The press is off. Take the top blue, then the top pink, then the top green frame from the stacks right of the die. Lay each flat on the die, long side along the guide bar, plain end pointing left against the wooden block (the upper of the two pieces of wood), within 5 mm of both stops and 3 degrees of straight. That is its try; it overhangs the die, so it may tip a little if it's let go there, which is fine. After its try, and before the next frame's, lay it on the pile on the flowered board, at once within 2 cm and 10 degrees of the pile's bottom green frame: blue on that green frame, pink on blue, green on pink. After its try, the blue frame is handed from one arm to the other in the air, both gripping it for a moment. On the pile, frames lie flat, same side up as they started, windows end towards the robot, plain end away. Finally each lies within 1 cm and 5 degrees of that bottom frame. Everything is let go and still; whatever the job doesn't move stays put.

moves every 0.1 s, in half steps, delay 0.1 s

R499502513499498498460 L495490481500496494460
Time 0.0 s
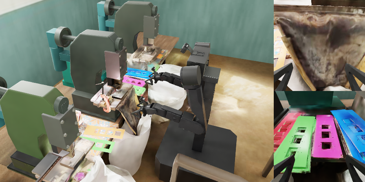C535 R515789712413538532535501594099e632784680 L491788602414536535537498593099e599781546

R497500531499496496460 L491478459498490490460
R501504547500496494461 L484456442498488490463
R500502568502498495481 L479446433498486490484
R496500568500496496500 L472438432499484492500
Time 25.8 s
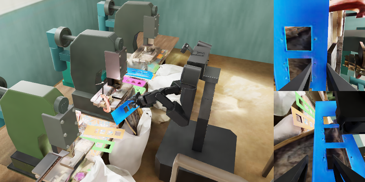C535 R498781606413524457463411527045e593781683 L480766598416544532463411525027e577786569

R545494551488510496500
R544502575483518494500
R532506571485518493500
R523502571483520494500 L498506490496506500490e491496459
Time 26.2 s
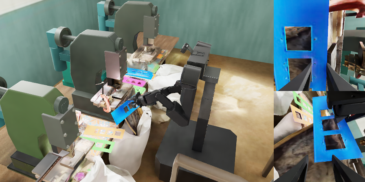C535 R505780614411523461462415537045e602783686 L480766598416544532463411525027e576786568

R517498579478526493500 L496512478490510497490e481494434
R515504563485520495500 L493512471486506497490
R518508564485518495500 L493524466485512493490
R517504573480524493500 L491536459479520489490
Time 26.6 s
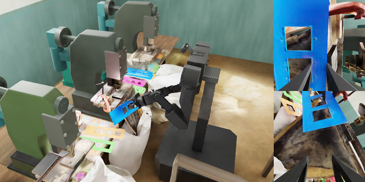C535 R507781625407523471465423553045e612784686 L479766595418545535465412532027e573785558

R516504564487520494500 L488534451477512492490
R517506562485518495500 L488540453479514489490
R517502573479522495500 L493546460479522484490
R518504564487518494500 L486540447479512489490
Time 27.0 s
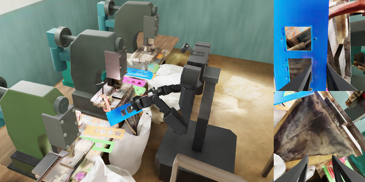C535 R509781636405523481470432567045e620784686 L478769588425553540467419548027e569781544

R518508564487518494500 L483540451479512489490
R515502573481524495500 L482546460480518486490
R516504564487520494500 L481544451479512489490
R513506561488516496500 L477544455480508488490
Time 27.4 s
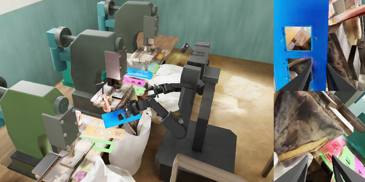C535 R511783648404526492477442578045e627784685 L474773579432562539471428564027e564773529

R507508574483520496500 L473548468482514486490
R507512581487520494500 L466548462480514488490
R504516578487518494500 L459540456481512490490e467468470
R501520581487520494500 L462540463483512489490
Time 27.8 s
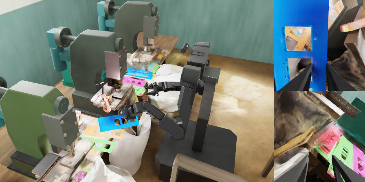C535 R511784659404529500486453587045e630783685 L470780573441571538476439575027e560766520

R499526588486522492500 L457542461479512491490
R503524559493514492500 L470530467486504492490
R501524559493514492500 L469528465486504492490
R499524571489516494500 L468532467484512491490
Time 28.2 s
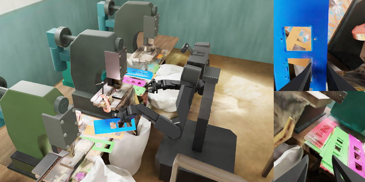C535 R511787671406532507494462592045e631783685 L465786569448577537481447583027e554761516

R496528591488520492500 L456536453477510492490
R498522563493514494500 L468524461485502493490
R493514567494514496500 L474530467486504492490
R492514574487516494500 L470534467484512491490
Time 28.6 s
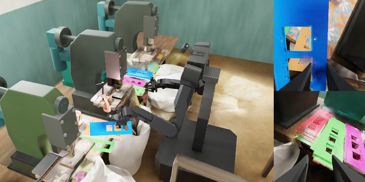C535 R511791681408537513502470595045e632783685 L459789564453582533486456589027e549756513

R491518593487522494500 L458538452479512491490
R493510565495514498500 L467522459485502495490
R496514562494514496500 L472526461485502493490
R494518573487516494500 L469534465482512492490
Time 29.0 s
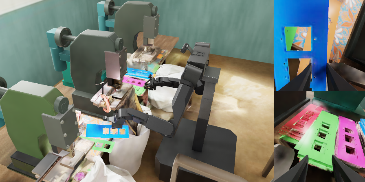C535 R510794692411541519511479597045e630783687 L454794560460587529495467594027e542751512

R491518593486522492500 L458536452479510491490
R493508567494514496500 L470522456485502495490
R496510562492514497500 L469528458485504493490
R496518572487518494500 L463538460479512491490
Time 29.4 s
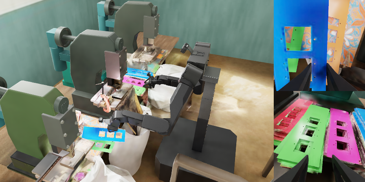C535 R509797703415547524520488597045e627783688 L449799556465591523503477597027e535747513

R493514582490518495500 L458534456481508490490
R492508569490514497500 L461530459484506491490
R497510559492512497500 L467534463484506491490
R498510556494512496500 L470530471486504492490
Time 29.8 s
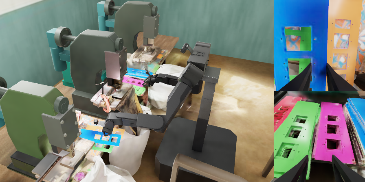C535 R507800713419551527529496596045e623783689 L441803550471594515514489598027e528743517

R499504541499508498500 L482522486493500494490
R499500537499506498500 L487522494496500495490
R499502537497506499500 L486522492494502496490
R496500540497508499500 L484518491494502496490
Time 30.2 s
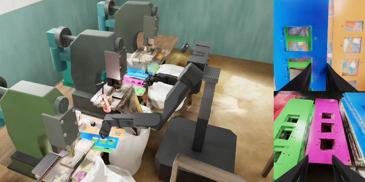C535 R507802717421554528532498595045e622783690 L438806547473596511517494598027e524741519

R497500537499508498500 L485516493494502496490
R500498528 L492514495
R500500528 L492514497
R499502530497504499500 L492514495497500497490
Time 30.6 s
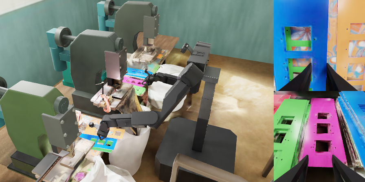C535 R506802721422555530535499593045e620783691 L435808546475597508520497598027e520740522

R498502535497506499500 L487514494494502496490
R500496532 L490512497
R501496525 L496510500
R502496521 L502510499
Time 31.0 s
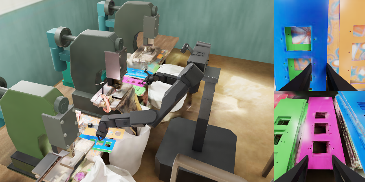C535 R506803722423556530537501593045e619783691 L433808545476597506522499598027e518739524

R502494521 L500508500
R502494521 L501508502
R502494521 L499506503
R502496516
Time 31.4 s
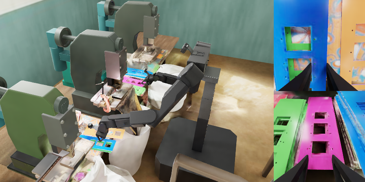C535 R506803723423556530537501593045e619783691 L434810545477597506521499598027e518739525

R501498508
hold
hold
R488504513500502500461 L498502501
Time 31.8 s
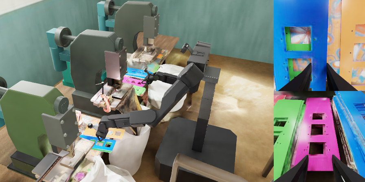C535 R506803725423556531538500593045e619782692 L434810545477597506521499598027e518739525

R474506523500504500461 L494506502
R481512518500502500475 L494508502498500501490
R493518505 L494508502
R506528498499500498506 L496508501
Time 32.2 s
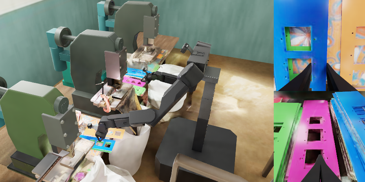C535 R502803728423555533539500592000e615782694 L432811545476597505521500598027e517739526

R505528496499500498506 L496506500
R507520495499500498505 L496506501498500501490
R507514495499498498505 L498508501
R508508505499498498505 L499508503
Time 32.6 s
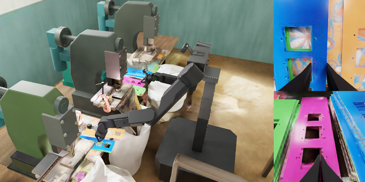C535 R502806729423555533540500592001e615782694 L432812545476597504521501598027e516739528

R515508516499500498505 L498508501
R519508527499500498505 L497506499
R519510527499500498505 L499506498
R515498516501502497504 L502504499
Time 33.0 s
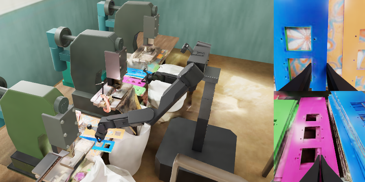C535 R503806731423555532539501592001e616781696 L431813545476597504521501598027e515739529

R510486503 L502504499
R499476470500496500505 L502504499
R493474453501494502505 L502504499
R487470443501492504500 L502504499
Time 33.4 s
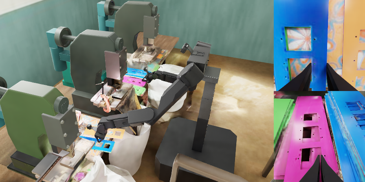C535 R505804733424557532540501592002e616781697 L431813545476597504521501598027e515739529

R486478441501492502500 L502504499
R491490450501494502500 L502504499
R494498457 L502504499
R497506458500496500500 L502504499
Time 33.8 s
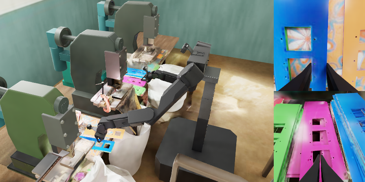C535 R503801728423556531538501593002e615781695 L431813545476597504521501598027e515739529

R495510455498494501500 L504504499
R498510456500494500500 L504504499
R499510460
R499510460
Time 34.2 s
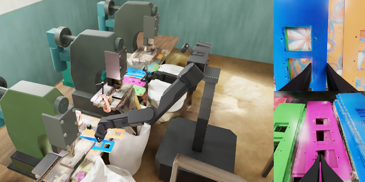C535 R502801726423556530537500593002e615782694 L431813545476597504521501598027e515739529

R499508458498494501500
R501508463
R502506471
R500504472
